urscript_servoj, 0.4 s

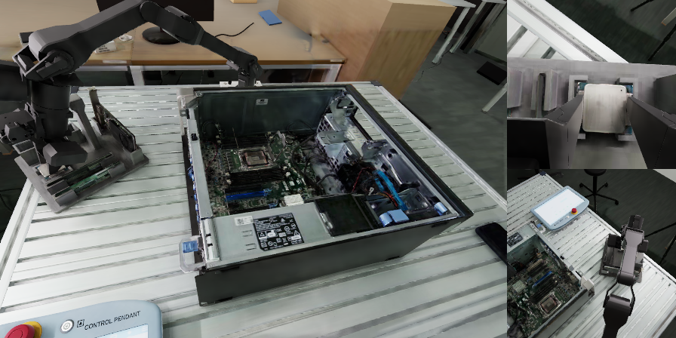R joints -17 149 133 -48 -2 -5, 576 -173 36, 42 -9 -90, -21 -98 0, 36. Camera 710 349 483, -63 -24 -74, -47 87 13
servoj([-0.3019, 2.5988, 2.3167, -0.8409, -0.0340, -0.0846])
rq_move(148)

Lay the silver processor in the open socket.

servoj([-0.2554, 2.4695, 2.2728, -0.8195, -0.0365, -0.0846])
rq_move(163)
